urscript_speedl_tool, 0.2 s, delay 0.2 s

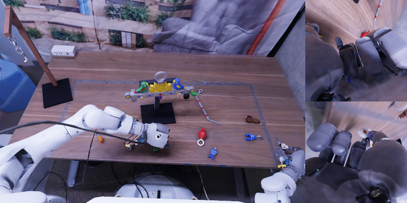R 565 814 329, 5 73 68, -100 -2 10, 7, tips -43 -157 234, -43 -170 235, -19 -135 143, 4 -133 146, 21 -137 140. L 31 824 370, 13 80 58, 99 -10 -9, 41, tips -83 141 217, -84 193 218, -35 141 113, -14 141 110, 7 145 107. Camera 881, 0 81 58, 100 0 0

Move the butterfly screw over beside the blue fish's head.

speedl(in_tool([-0.012, 0.147, 0.025, 0.01, 0.05, 0.03]), a=5) # right
rq_move(255) # right
set_thumb([0.000, 0.000, 0.000]) # right
set_index([0.000, 0.000, 0.000]) # right
set_middle([0.000, 0.000, 0.000]) # right
set_ring([0.000, 0.000, 0.000]) # right
set_little([0.000, 0.000, 0.000]) # right
speedl(in_tool([0.012, -0.148, -0.015, 0.26, -0.08, -0.34]), a=5) # left
rq_move(146) # left
set_thumb([0.000, 0.000, 0.000]) # left
set_index([0.000, 0.000, 0.000]) # left
set_middle([0.000, 0.000, 0.000]) # left
set_ring([0.000, 0.000, 0.000]) # left
set_little([0.000, 0.000, 0.000]) # left
